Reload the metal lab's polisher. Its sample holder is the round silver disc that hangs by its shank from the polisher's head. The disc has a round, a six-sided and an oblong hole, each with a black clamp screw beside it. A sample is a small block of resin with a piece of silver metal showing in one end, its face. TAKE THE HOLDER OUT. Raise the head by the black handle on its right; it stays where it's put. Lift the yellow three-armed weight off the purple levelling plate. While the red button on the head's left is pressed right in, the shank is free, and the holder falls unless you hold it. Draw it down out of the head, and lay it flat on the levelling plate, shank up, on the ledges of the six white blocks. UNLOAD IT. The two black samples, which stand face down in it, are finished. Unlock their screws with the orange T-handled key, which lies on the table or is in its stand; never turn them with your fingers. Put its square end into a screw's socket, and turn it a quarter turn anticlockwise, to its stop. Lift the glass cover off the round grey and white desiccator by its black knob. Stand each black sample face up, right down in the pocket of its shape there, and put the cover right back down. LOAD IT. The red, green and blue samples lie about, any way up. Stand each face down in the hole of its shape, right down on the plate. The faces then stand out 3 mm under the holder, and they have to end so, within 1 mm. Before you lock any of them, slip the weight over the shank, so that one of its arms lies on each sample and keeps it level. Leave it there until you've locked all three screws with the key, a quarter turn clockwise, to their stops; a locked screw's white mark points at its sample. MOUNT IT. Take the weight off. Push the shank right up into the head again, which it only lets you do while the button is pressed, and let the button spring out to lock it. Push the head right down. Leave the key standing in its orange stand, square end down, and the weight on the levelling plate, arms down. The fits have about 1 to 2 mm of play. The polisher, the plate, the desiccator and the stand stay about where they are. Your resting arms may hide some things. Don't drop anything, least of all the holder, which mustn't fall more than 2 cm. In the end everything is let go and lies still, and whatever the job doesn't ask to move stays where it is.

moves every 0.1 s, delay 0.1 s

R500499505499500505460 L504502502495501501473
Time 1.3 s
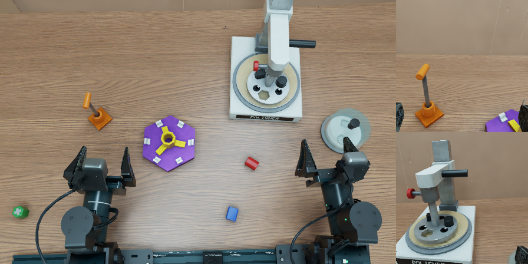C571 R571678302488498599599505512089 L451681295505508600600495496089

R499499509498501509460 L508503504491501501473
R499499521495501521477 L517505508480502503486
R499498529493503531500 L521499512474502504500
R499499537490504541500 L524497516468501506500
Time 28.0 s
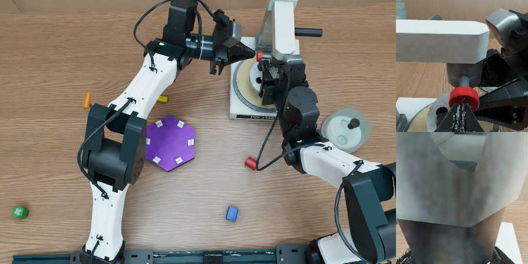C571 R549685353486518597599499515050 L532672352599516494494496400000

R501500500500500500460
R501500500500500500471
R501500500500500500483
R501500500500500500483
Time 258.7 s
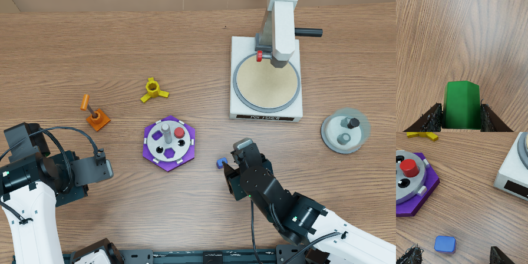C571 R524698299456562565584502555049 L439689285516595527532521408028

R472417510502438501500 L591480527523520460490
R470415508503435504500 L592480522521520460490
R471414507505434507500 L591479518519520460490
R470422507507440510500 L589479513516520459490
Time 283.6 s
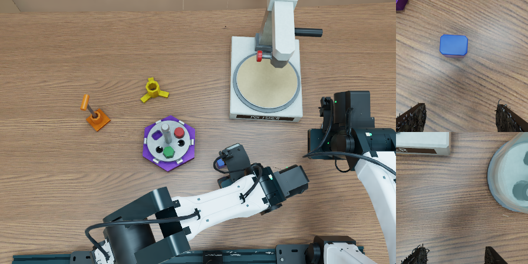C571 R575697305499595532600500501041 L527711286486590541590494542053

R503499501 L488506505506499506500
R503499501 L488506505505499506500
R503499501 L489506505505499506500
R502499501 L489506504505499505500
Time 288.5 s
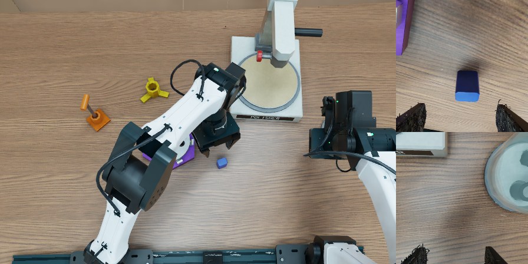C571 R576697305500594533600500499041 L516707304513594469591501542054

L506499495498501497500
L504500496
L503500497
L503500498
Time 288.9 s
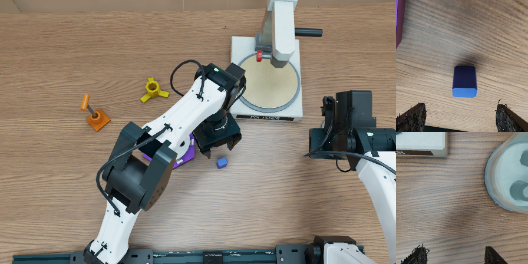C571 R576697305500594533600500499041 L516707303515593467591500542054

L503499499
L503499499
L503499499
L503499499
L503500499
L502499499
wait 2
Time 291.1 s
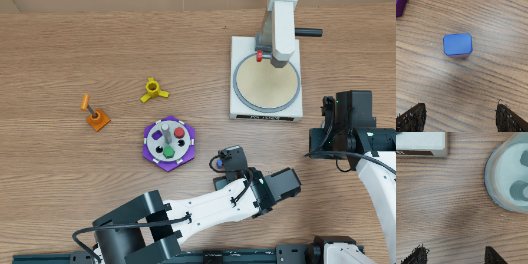C571 R576697305500594533600500499041 L524712285490589543595496531054

L491500512506497503500
L492499510505497503500
L492499510505497502500
L493499510505497502500
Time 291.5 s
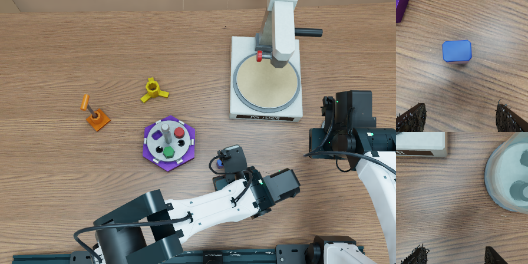C571 R576697305500594533600500499041 L524713286489589545595496531054

L493498510505497502500
L493497510505497502500
L493498509505497502500
L493498509504497502500
L493498509504497502500
L493498509504497502500
L493498509504497502500
L493498509504497502500
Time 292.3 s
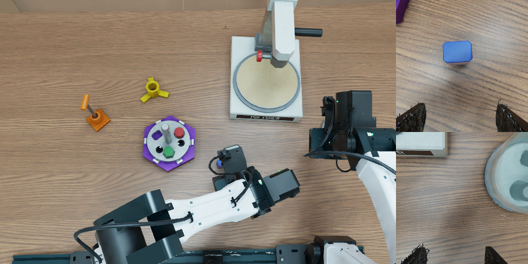C571 R576697305500594533600500499041 L524713286488588545595496531054

L494498508504498502500
L496499505503498501500
L497499503
L498500502
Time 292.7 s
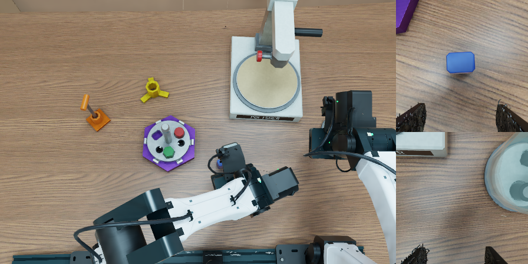C571 R576697305500594533600500499041 L523712288487587547595497532054

hold
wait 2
L498498504496499499500
L497495506490499497500
L497489513478500492500
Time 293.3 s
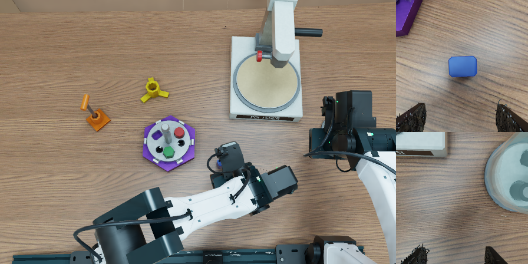C571 R576697305500594533600500499041 L521712290485588545594498535054

L501482516468501486500
L506474521459502479500
L509473519452504476500
L514481514454505474500
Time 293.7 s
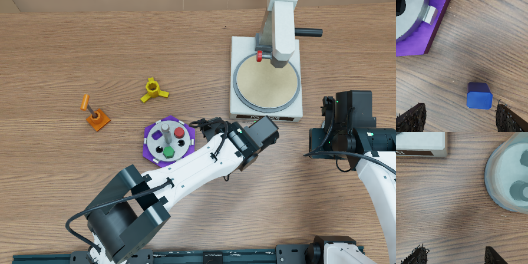C571 R576697305500594533600500499041 L513705300490599509590505544054

L519488509458505472500
L523499498469506475500
L526506494479505478500
L523507489488505484500
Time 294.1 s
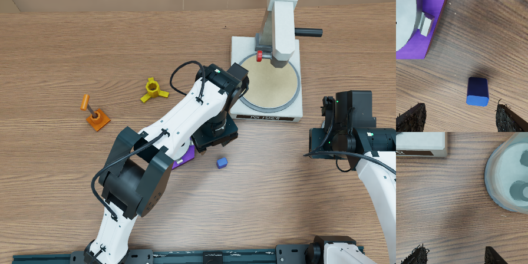C571 R576697305500594533600500499041 L513707305507596473590506543054

L521504489493504488500
L517500493497503491500
L512499493497502494500
L510498493497502495500
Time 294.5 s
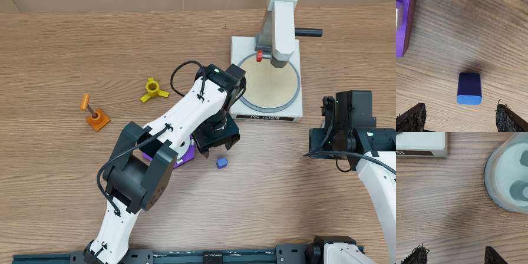C571 R576697305500594533600500499041 L515708304512594469591502542054

L509498493497502495500
L509498493497502495500
L509498493497502495500
L509498493498501496500
L509498494498501496500
L509498494498501496500
L509497494498501496500
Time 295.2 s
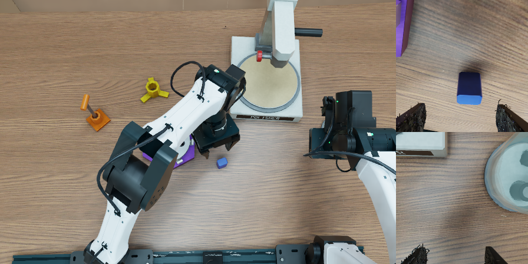C571 R576697305500594533600500499041 L515709304512594468591502541054

L509497494498501496500
L509497494498501496500
L509497494498501496500
L509497494498501496500
L508497494498501496500
L506498496499501497500
L504498498
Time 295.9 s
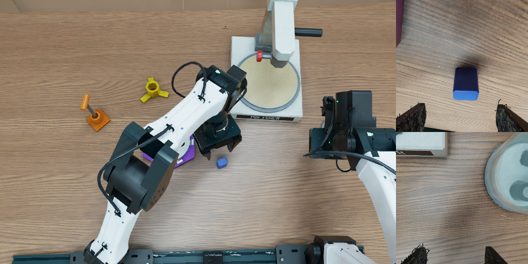C571 R576697305500594533600500499041 L517708302514593467591501541054

L502498499
L502498499
L502498499
L502498499
L502498499
L501498499
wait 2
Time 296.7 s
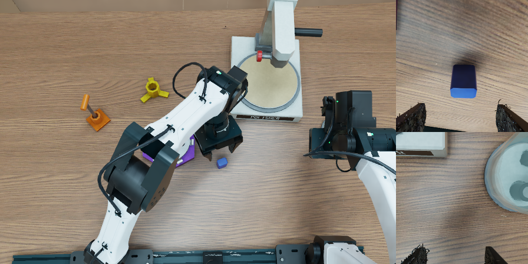C571 R576697305500594533600500499041 L517708302515593466591500541054

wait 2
L501502499
L501506498
L502512495499501500500
L503517492
L504518492
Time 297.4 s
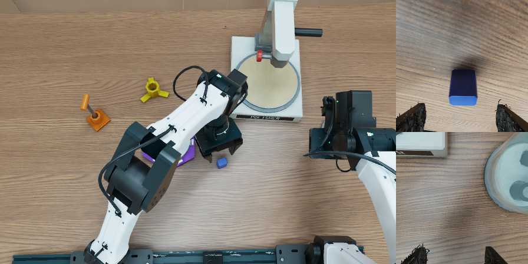C571 R576697305500594533600500499041 L518712301516593467592499540054

L503518491
L502513494
L500510495
L499508497
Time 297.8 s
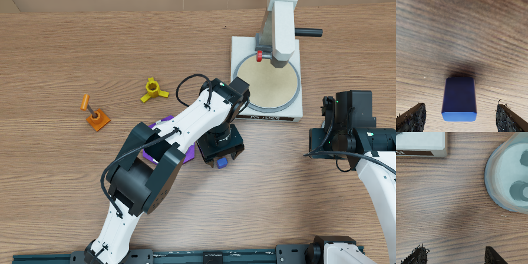C571 R576697305500594533600500499041 L519716299516593467592498538054

L499506498
L499505499499499501460
L499505499499499501460
L499504499498499501466
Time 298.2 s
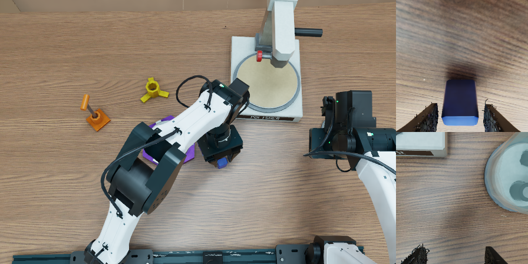C571 R576697305500594533600500499041 L519716299516593467592498538025

L499504499498498501476
L500504499498498501476
L499504499499498501476
L499504499
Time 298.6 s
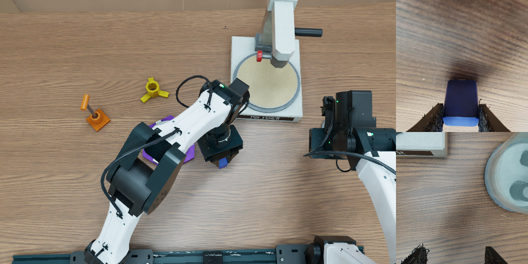C571 R576697305500594533600500499041 L519716299516593467592498538025

L499504499
L499504499
L499504499
L499504499
L499504499
L502490503501499500490
L505477507503500498490
L503465510504499497490
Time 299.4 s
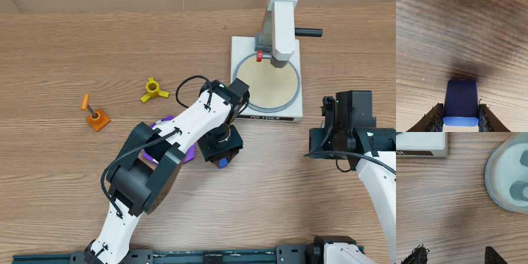C571 R576697305500594533600500499041 L519716299516593466592499539025

L502456514505498497490
L493454528505495497490
L485452543507493496490
L471461560507488496490
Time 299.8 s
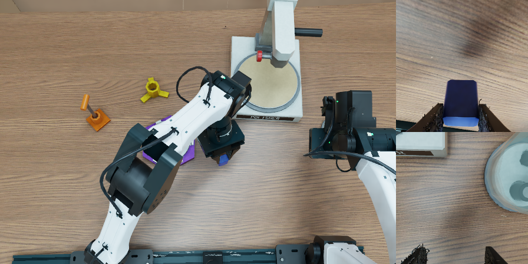C571 R576697305500594533600500499041 L518705303517593466591499542025

L460473567505486498490
L452487558502487500490
L448496547500488502490
L446496528500490502490
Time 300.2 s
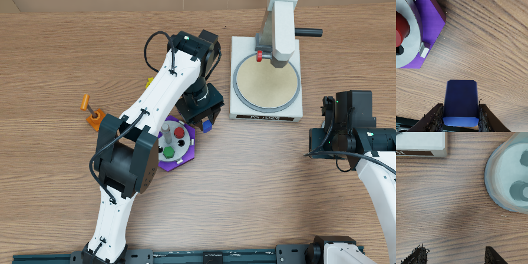C571 R576697305500594533600500499041 L504698321524593471581497558025

L445493516502491502490
L446493500501493502490
L448488490503494502490
L455483488505496501490
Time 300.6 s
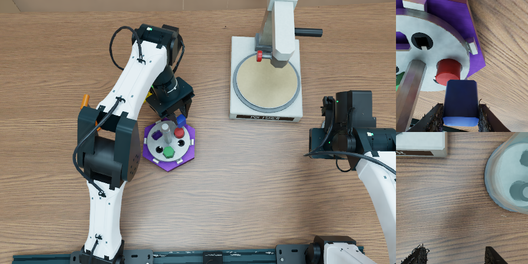C571 R576697305500594533600500499041 L487701322526591469574501567025

L461482488506498501490
L470490490505499501490
L477498493504500502490
L485504497504501502490
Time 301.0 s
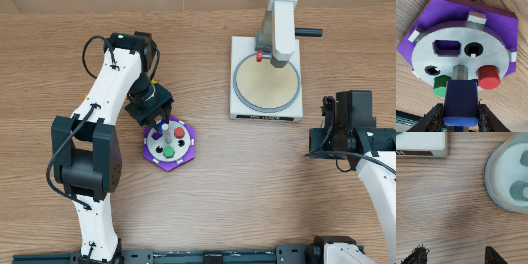C571 R576697305500594533600500499041 L478700318528591471571500570025

L489507500504501502490
L491507501504501502490
L491506502504501502490
L491505502503501502490
